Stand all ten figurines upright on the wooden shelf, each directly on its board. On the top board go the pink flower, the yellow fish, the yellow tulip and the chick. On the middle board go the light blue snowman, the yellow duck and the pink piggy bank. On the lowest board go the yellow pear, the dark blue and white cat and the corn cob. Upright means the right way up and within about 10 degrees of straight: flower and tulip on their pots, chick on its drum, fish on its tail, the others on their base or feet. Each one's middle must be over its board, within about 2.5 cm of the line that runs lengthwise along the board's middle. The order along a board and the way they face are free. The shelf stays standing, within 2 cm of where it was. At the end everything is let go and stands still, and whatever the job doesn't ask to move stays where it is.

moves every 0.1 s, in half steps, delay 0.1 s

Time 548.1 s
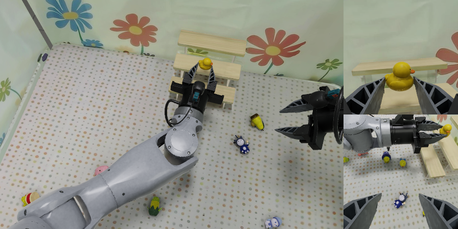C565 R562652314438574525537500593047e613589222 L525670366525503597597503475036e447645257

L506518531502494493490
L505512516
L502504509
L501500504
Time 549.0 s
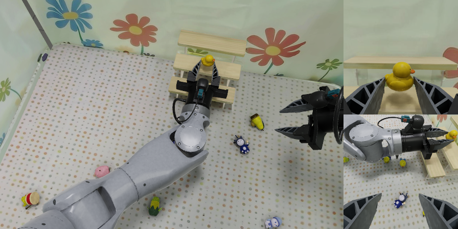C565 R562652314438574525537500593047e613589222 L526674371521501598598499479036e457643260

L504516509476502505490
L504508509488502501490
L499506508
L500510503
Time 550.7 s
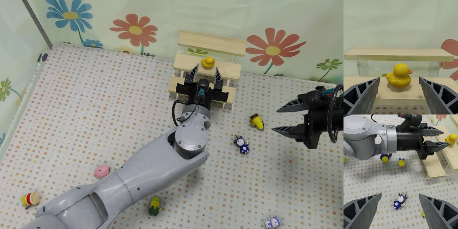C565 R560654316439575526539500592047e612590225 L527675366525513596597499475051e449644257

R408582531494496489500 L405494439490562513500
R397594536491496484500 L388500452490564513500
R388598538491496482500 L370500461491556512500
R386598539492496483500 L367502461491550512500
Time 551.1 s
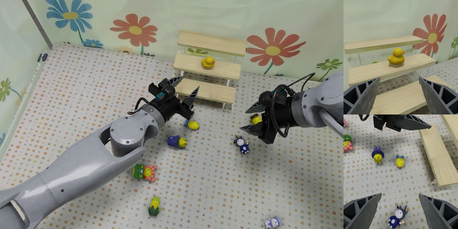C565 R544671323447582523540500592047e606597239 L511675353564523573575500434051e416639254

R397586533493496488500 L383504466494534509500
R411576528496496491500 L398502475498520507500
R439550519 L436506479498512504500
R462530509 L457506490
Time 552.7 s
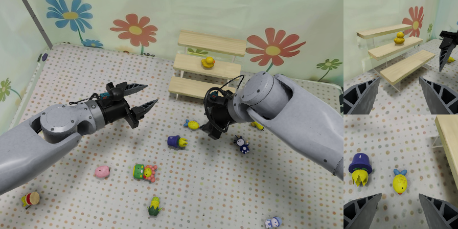C565 R522692332454587519538499593047e588608257 L487675345578529555557501418052e395624251

R469556506
R472548506
R482530503
R490514500
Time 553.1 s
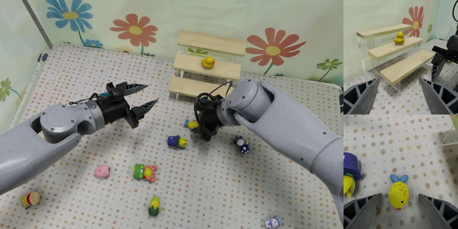C565 R518702333454587519538500593047e582613260 L487675345578529555557501418052e395624251

R497502502501500502461
R498500501501500502461
R500500500500500500475
R503500500500500500483
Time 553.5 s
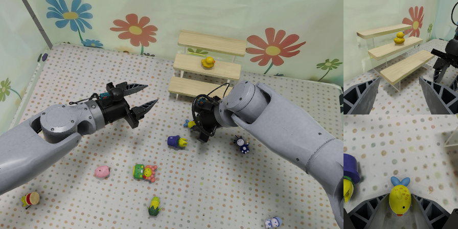C565 R516703334454587519537500593026e581614260 L487675345578529555557501418052e395624251

R501500502500500500483
R500500500500500500483
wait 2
R502494499 L492502493498502501500
R502490499 L486504488
R506472501 L462506474498502507500
R507454502 L447508457496504511500
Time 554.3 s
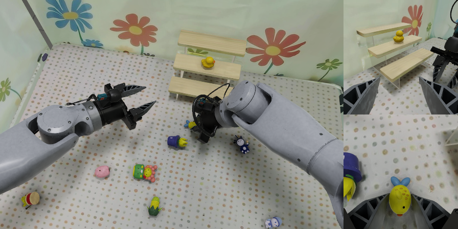C565 R517702333454587518537500593026e581612260 L485675343579531553556500417052e393622250

R515440513508482474490 L422514441493508520500
R521434521514464449490 L411516430492510526500
R517424545519456443490 L402516424490514533500
R522428559519456443490 L401518420487516535500
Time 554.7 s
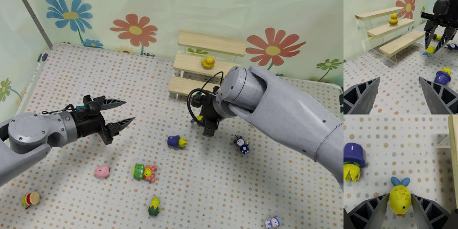C565 R522692335473595517521488597026e581603265 L470678330576545547551504414052e384608245

R530430568519458443490 L398518422486518541500
R533430573519458443490 L401520420484518545500
R534428574518458441490 L404516425484520548500
R534428574518458441490 L406516423482522549500
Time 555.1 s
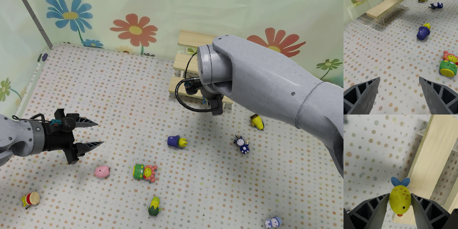C565 R530680347508596526483476595026e570588274 L450682315564570531537507407052e378588242

R534428574519458443490 L404512427484520548500
R536430573516460442490 L404510427485520547500
R538430572516460442490 L402512424486518541500
R535430572516458442490 L402514421485516537500
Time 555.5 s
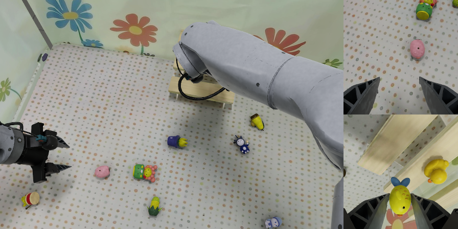C565 R538667362536583543446480582026e557579278 L430684299540591514521506402052e378573240

R539448571516460445490 L400516418487514533500
R541466570515464448490 L405516422489512529500e520436510
R533496550509478466490 L418514432491508522500e519446511
R522518531502490486490 L433510443494506515500
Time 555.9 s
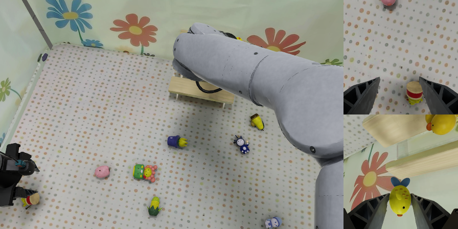C565 R547658376549561563422497563026e550577279 L411687284520598504511502401052e380561240

R511518517 L456508463496504508500
R507512510 L473506478
R501506504 L487502493
L490502497
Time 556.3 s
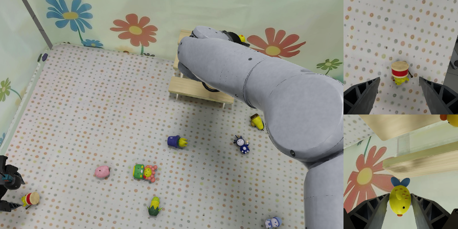C565 R549660380549559564421500561026e548581280 L404688278516599501508500400052e382557241

L496500501
L497502500
hold
R500502503 L500510500
R501502504 L501520502500500503500
R502508506 L506544501
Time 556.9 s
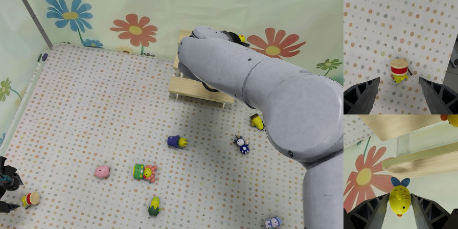C565 R549661380549559564420500561026e547582280 L403690277515599501508500400052e381558241

R504514509 L512562503
R504514505 L514562502
R501512502 L512552503
R498506501 L507532502
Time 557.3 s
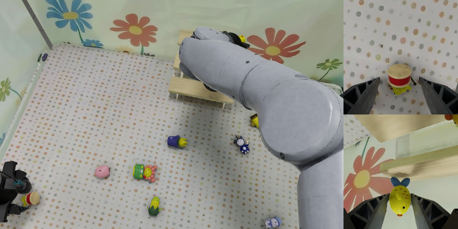C565 R550663381549559564420500561026e546585280 L404700278514599501508500400052e379568242

R500504500 L506516501
R500502500500498500517 L501504502501498502462
R500500500500500500517 L501500502501498502462
R502500499500500500513 L504500499500500500476
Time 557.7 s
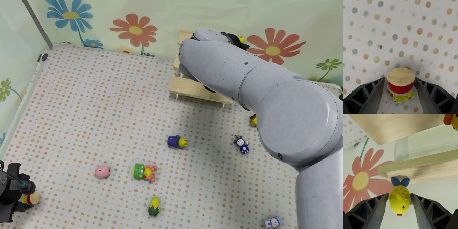C565 R550664381549559565420500560034e546585280 L405703278513599501509500400035e378572242

L502500499500500500485
L502500499500500500485
R501496502 L502500499500500500485
hold
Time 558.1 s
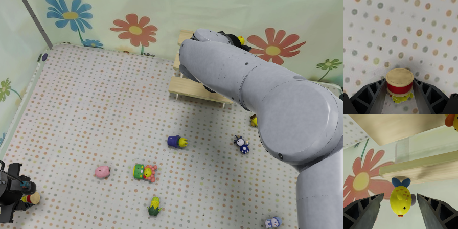C565 R550664381549559565420500560041e546585280 L405703278513599501509500400030e378572242

hold
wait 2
R498496497 L500496500
R495492494 L500494500
R488478481 L498482501
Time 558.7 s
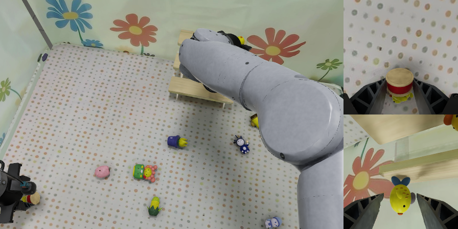C565 R550663381549559565420500560041e547584280 L405703278513599501509500400030e378571242

R478464471 L498474501
R467464457489520529500 L504454512502506499490
R460472448480538553500 L512440519502510499490
R460490448479544561507 L539458551502516499490
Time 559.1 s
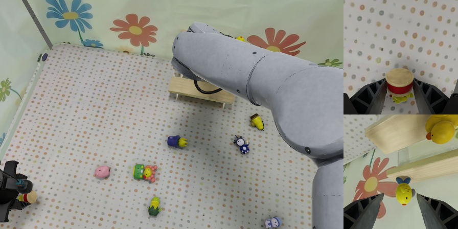C565 R544659373546569556427494568041e550577279 L405697278514599500507500400030e379568242

R461518439477544563507 L564484577502518499490
R459536430476546561508 L583498592502518496490
R458546426475544559500 L585502591504516495490
R454552420477542558506 L587504594505512494490
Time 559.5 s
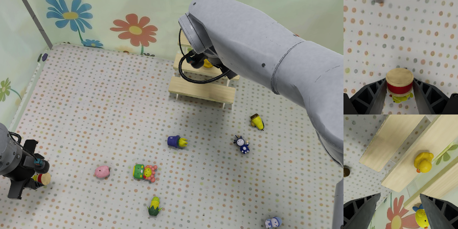C565 R535662360524592531459481589051e558577278 L416693291512599497493498400030e378580242

R456556416477544558500 L589502593504512495490
R451560409477540555506 L591500596502512493490
R451562404477538553500 L590500595502514493490
R445566396481534547500 L573512572504512495490
